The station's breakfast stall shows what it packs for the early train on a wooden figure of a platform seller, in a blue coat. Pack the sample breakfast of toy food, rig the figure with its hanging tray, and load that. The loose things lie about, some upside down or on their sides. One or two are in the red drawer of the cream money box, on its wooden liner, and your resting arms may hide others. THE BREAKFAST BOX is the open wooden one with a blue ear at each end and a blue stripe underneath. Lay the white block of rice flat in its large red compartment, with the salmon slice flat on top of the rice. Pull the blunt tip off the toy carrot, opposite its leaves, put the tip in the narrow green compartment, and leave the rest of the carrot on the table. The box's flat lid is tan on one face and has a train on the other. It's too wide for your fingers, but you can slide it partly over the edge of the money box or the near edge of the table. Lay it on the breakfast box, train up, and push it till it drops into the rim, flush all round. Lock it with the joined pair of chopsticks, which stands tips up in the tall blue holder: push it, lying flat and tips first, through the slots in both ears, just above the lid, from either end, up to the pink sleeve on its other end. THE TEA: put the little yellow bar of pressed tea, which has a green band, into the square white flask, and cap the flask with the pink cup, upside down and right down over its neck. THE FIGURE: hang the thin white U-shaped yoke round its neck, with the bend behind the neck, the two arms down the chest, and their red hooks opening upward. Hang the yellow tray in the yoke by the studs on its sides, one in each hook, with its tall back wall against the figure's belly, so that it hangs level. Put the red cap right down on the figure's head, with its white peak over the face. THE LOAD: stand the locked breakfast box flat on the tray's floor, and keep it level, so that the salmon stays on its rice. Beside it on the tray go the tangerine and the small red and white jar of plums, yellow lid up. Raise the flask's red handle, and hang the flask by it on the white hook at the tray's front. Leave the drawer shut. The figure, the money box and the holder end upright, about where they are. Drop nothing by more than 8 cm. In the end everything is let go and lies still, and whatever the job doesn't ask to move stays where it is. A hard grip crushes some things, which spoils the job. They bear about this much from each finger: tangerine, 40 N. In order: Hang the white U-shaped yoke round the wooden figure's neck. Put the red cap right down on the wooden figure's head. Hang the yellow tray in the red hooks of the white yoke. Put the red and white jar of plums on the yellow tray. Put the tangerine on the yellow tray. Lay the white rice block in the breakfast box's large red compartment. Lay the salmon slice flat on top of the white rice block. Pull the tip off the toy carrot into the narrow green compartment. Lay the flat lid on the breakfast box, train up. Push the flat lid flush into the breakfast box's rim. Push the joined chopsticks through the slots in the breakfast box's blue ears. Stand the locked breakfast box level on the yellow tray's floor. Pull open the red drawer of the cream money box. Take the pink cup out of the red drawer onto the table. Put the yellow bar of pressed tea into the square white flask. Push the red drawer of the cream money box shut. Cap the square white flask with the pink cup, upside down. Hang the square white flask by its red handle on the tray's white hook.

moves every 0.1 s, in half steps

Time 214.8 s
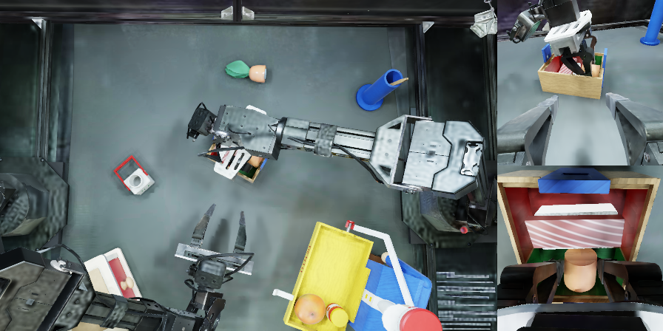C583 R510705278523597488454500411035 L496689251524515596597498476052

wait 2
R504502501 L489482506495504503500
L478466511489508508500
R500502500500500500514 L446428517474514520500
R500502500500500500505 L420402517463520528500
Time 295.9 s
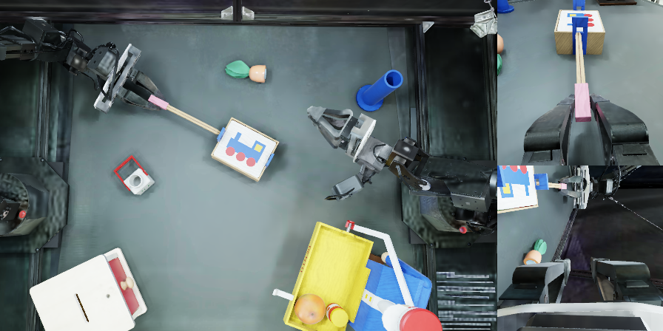C583 R533664294416525549522597489022 L460697305586528457456495410014

R504508499 L503492492
R504508499 L501494494
R504510499 L501494494
R504510499 L501494496
R504510499 L501494496
R504510499 L501492496
R504508499 L501494496
R504510499 L501494496
R504510499 L501494496
R504510499 L501494496
R504510499 L501494496
R504510501 L501494496
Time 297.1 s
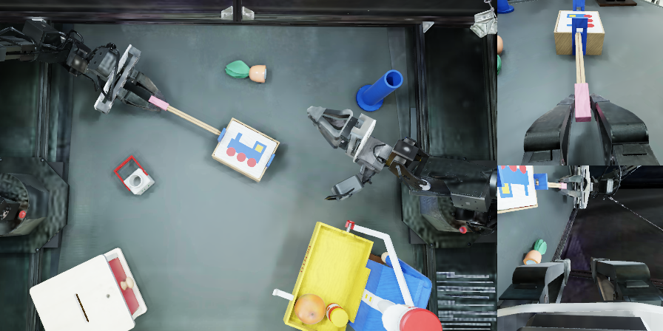C583 R533664294416525549522597489022 L461697305586528457457494410014

R504510501 L500496498
R504508501
R504508499
R504508499
R504508501
R504510501
R504510499
R504508499
R504508501
R504510499
R504510501
R504510499
R504508499 L500496500500502502490
R504510499 L502494500499502506490
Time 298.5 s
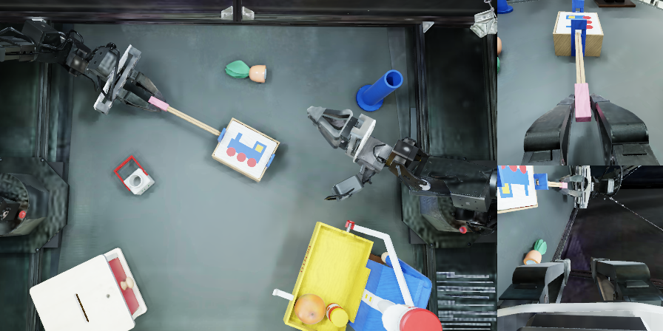C583 R533664294416525549522597489022 L461696304586528457457493410014

R504510501 L502494500
R504510499 L504498503
R504508499 L508498501
R504508501 L512498498
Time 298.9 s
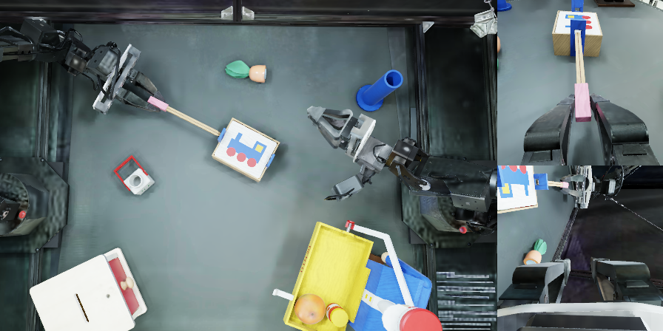C583 R533664294416525549522597489022 L460696304585529456457491410014

R504510501 L519498495
R504510499 L525500494
R504508499 L535500487
R504508501 L541500483
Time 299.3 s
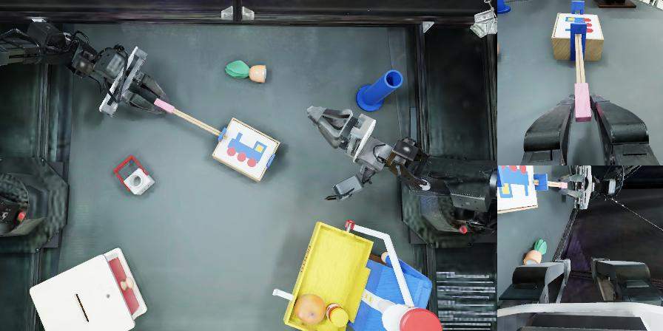C583 R533664294416525549522597489022 L464696303585530456456492410014

R504510499 L546502477
R504510499 L551500476
R504510501 L553500474
R504510501 L551500474
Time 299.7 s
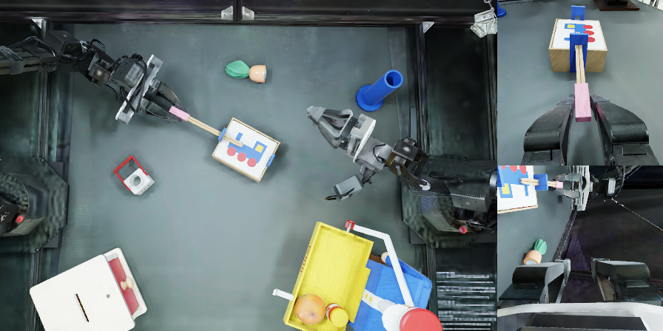C583 R533664294416525549522597489022 L473696298585530456456492410014

R504508499 L535502484
R504508499 L531500487
R504508499 L530500489
R504510501 L531500487
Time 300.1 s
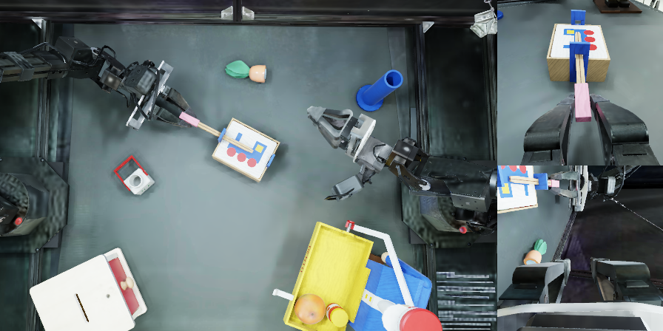C583 R533664294416525549522597489022 L478696295585530456456492410014

R504510501 L521500493
R504508499 L519500495
R504508499 L521500497
R504508499 L521500493
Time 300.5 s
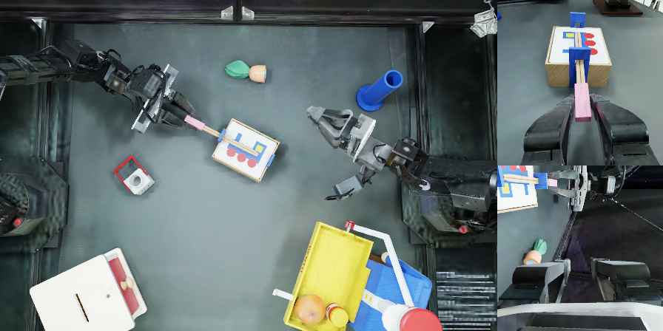C583 R533664294416525549522597489022 L480696294585530456457492410014

R504510499 L521500495
R504510501 L521500497
R504510499 L523500496
R504508499 L518500499
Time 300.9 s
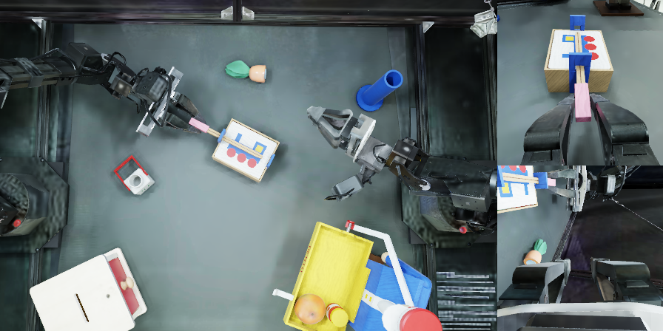C583 R533664294416525549522597489022 L483696293585530456456492410014

R504508501 L512502502
R504510499 L508502503
R504510499 L508502503
R504510499 L508502503
R504508501 L508502503
R504510501 L508502503
R504510499 L508502503
R504508499 L508502503
R504508501 L506502503
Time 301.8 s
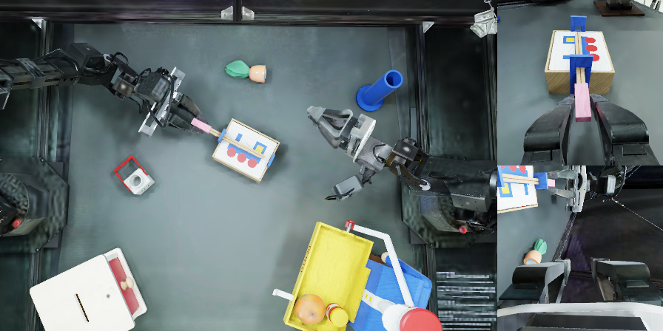C583 R533664294416525549522597489022 L484696293585530456456492410014

R504508499 L504502503
R504510499
R504510501
R504510499
R504508499
R504508499
R504510499
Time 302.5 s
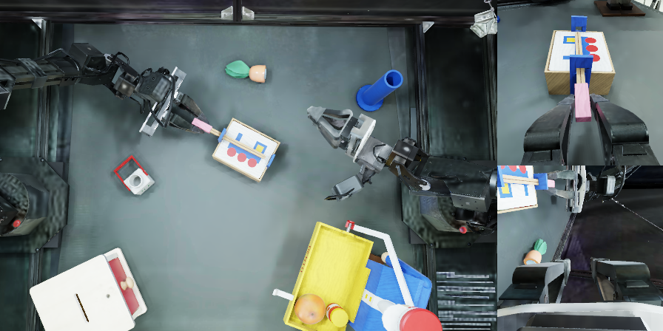C583 R533664294416525549522597489022 L484696293585530456456492410014

R504510501
R504510499
R504508499
R504508499
R504508499
R504510501
R504510501
R504508499
R504508499
R504508499 L502500498501502496490
R504510501 L505500497503504494490
R504510499 L504500499503504494490
R504508499
